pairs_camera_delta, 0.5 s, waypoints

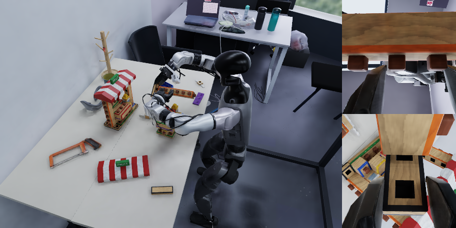R -73 -160 1244, -66 74 12, -39 -20 -90, 31. L -16 -117 1180, 45 -55 71, -89 -18 42, 45. Camera 972, 0 -72 -70

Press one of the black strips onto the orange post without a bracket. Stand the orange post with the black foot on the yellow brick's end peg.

R: position x=+3 y=+3 z=-1 rotation rx=+0.5 ry=+0.2 rz=-0.4 grip=-12 | L: rotation rx=+0.1 ry=+0.0 rz=+0.0 grip=-13
